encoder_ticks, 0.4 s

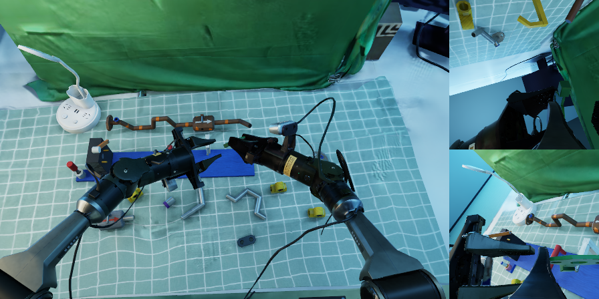R joints 11 89 -53 -76 -45 101, 392 -87 232, 59 77 -26, 47 -58 -67, 52. L joints -31 93 -69 -76 26 -70, 370 -19 228, 46 -79 -42, 88 35 31, 32. Camera 48 -27 902, 43 -3 -90, -3 -100 2
2173,3065,1443,1188,1540,3197,52,1692,3103,1267,1181,2343,1251,32

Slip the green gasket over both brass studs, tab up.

2173,3065,1443,1188,1540,3197,39,1682,3132,1244,1165,2333,1263,31
